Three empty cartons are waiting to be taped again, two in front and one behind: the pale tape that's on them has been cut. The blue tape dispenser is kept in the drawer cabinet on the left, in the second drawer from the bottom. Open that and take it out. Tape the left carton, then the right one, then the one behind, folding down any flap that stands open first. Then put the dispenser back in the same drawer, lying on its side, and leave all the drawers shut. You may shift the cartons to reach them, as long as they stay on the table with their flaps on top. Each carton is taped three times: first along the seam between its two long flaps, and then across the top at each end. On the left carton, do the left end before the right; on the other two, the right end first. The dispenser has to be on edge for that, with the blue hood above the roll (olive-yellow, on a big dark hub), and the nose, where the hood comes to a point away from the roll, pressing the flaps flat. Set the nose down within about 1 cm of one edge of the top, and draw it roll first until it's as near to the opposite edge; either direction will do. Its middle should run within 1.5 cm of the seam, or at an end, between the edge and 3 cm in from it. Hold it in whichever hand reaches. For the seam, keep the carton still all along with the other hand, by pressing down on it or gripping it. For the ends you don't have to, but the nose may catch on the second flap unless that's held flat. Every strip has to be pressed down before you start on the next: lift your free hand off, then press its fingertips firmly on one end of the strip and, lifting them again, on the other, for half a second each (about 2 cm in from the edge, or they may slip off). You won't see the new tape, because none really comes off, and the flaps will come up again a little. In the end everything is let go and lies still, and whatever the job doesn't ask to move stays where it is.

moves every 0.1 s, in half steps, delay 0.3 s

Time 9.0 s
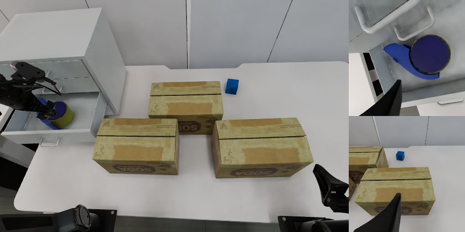C558 R580602280497549587600504501100 L388616337482592536589531465096

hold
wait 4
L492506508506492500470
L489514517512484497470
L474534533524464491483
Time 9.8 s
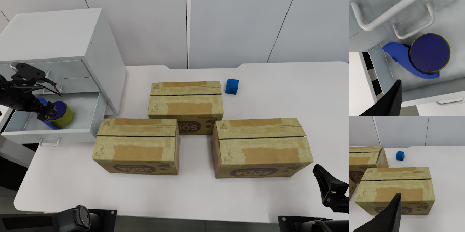C558 R580602280497549587600504501100 L388617336482592535589530465096

L464548546531450486500
L457558552541440482500
L453558552549438479500
L452550542555438479500
